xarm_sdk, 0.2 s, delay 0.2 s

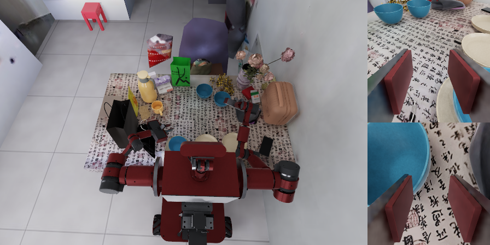R 665 -287 91, 57 7 -82, -28 -92 -28, 33. L 411 183 164, 48 -76 -44, -84 -53 1, 33. Camera -169 49 1375, 46 3 -89, 3 -100 -2
right.set_servo_cartesian([664.9, -287.4, 91.5, -161.3, -30.2, -26.7])
right.set_gripper_position(305)
left.set_servo_cartesian([410.6, 182.5, 164.1, 178.4, -64.0, -56.2])
left.set_gripper_position(306)

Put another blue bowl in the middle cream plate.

right.set_servo_cartesian([719.7, -294.7, 110.7, -167.8, -33.9, -18.0])
right.set_gripper_position(307)
left.set_servo_cartesian([408.5, 180.6, 161.0, 177.4, -63.7, -55.6])
left.set_gripper_position(310)
